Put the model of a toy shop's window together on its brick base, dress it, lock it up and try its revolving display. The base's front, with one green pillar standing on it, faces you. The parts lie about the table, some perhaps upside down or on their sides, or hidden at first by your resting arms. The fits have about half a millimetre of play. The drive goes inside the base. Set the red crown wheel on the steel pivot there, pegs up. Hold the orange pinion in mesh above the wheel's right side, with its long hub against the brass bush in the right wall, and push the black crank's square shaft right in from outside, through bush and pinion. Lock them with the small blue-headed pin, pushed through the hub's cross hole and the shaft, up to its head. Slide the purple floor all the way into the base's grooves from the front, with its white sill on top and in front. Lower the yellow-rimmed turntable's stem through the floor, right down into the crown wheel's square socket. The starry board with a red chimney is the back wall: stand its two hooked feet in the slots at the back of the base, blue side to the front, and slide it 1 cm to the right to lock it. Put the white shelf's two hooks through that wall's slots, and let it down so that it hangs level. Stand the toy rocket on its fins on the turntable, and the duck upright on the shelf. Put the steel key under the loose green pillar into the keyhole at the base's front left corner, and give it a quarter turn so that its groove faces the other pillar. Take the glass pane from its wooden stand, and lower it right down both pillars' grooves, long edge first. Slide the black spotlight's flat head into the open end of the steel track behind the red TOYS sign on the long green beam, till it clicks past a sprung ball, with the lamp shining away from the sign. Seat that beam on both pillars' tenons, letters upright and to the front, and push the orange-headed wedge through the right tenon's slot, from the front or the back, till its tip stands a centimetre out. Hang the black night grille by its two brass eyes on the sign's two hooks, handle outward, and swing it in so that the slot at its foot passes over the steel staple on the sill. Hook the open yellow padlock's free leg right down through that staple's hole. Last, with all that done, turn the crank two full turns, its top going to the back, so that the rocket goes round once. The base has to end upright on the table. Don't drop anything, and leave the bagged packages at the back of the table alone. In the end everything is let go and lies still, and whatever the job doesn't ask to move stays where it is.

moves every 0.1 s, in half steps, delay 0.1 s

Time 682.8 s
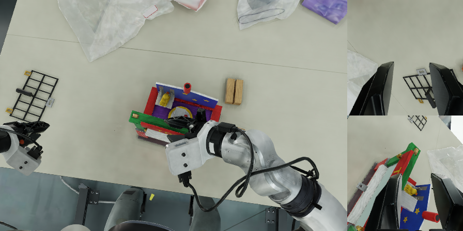C576 R498648277426560531481437575029e565635235 L421683285535586536431550447035e414632230

R501480504539476493500 L445530508482464520500
R501480504540476495500 L445530508482464520500
R502482503540476495500 L445532508480462521500
R501482502542474493500 L444532507480462521500
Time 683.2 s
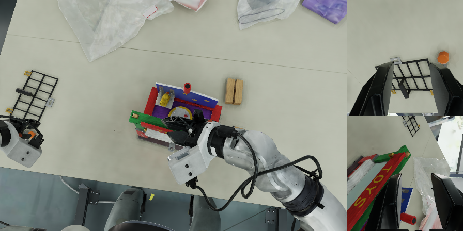C576 R497645278423555533466422552029e566636234 L412690286516594530439533428035e415632234

R501480502540476492500 L443532505480462521500
R499480503540476492500 L440532505483462521500
R498482501539476493500e495518511 L442530503483462521500
R498486501534478493500e493520512 L446526503485466520500
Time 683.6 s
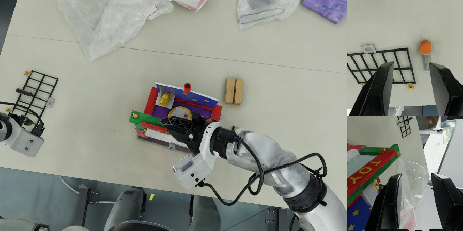C576 R497642278420551533456414527029e566638235 L404696287499598519452516414035e416633240

R501486502527484496500 L455516502489472515500
R501486502522486497500 L460512501492476513500
R501490502518488498500 L463510499492480510500e503518515
R501494502515490497500 L467510498494482509500e503520512
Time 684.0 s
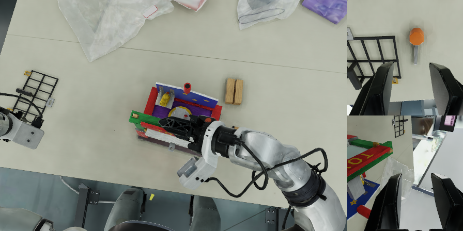C576 R497640278418548532452413509029e565640236 L399699287489599510462505408035e418635245

R503494501513492498500 L473502506498484508500
R500494500512492499500 L480494514500486507500
R500492500510494500500 L478498503498488508500
R498490501521488498500 L480496499499492506500
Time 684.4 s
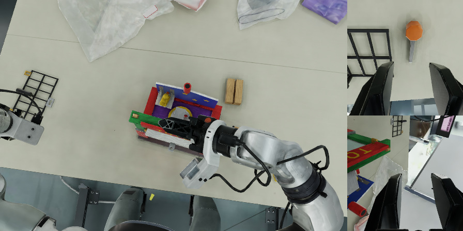C576 R497640278418547532451413501029e564640237 L397701288485599507467502405035e419637248

R498484501529480497500 L483496497501494504500
R498488501524484496500 L485496496
R500492500512492499500 L488496496
R502496499 L488496496
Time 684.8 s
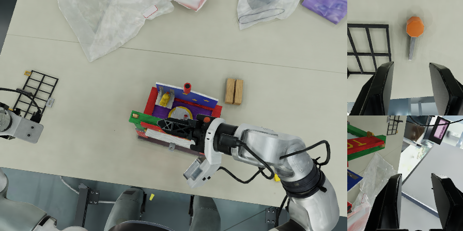C576 R496638279416545531449415486029e563640239 L396701288484599506469501405035e420638249

R500494500 L488494496
L489496495
L494498495
L496498498
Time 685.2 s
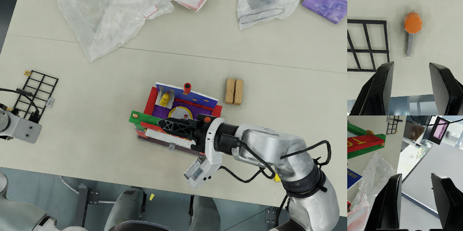C576 R497638279416545531449415485029e563640239 L395700288483598506470501404035e420638248

hold
hold
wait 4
L498520504500508500490
L497538507500514500490
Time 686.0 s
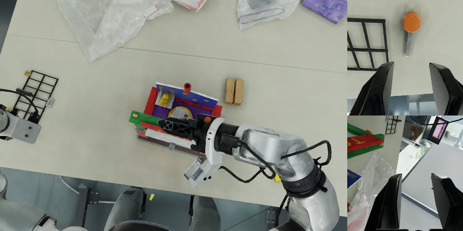C576 R496637279416544531450415485029e563640239 L394701288483598507470501405031e420639249

L496542505500514500494
L491532504503508501500
L489524502
L491524501
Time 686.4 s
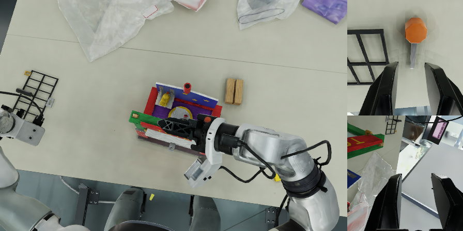C576 R496637279416544531450415485029e563640239 L394707289483598508464501407026e422643252

L493512500
L498504501
hold
hold
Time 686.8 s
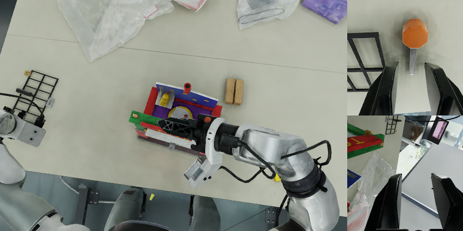C576 R496637279416544531450415485029e563640239 L394710289483598508463501407026e423646253

L497498499500498500475
L497498499500498500475
L497498499500498500487
hold
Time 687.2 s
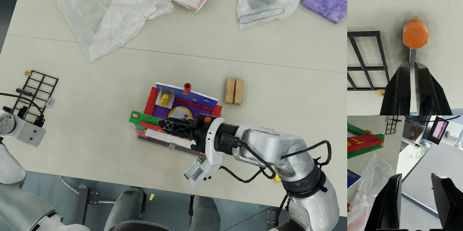C576 R496637279416544531450415485029e563640239 L393710289483598508463502407004e423646253

hold
hold
L499470498
L500440500
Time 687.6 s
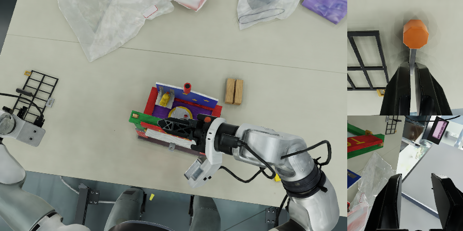C576 R496637279416544531450415485029e563640239 L393709289483598508464502407004e422646253

L502450499
L500484493
L501502494
hold
